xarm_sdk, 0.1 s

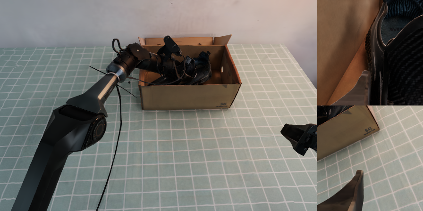R 206 -267 212, 78 8 -62, -22 -89 -39, 100. L 561 -58 80, 32 -75 -57, -92 -39 0, 81. Camera 20 33 563, 62 0 -78, -1 -100 -1
right.set_servo_cartesian([206.4, -267.1, 211.6, -147.9, -42.6, -36.7])
right.set_gripper_position(850)
left.set_servo_cartesian([561.3, -58.4, 80.4, -179.7, -55.3, -67.1])
left.set_gripper_position(683)

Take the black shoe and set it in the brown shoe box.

right.set_servo_cartesian([206.4, -266.8, 211.6, -147.9, -42.6, -36.6])
right.set_gripper_position(846)
left.set_servo_cartesian([561.5, -60.3, 68.1, -179.4, -54.2, -67.2])
left.set_gripper_position(332)
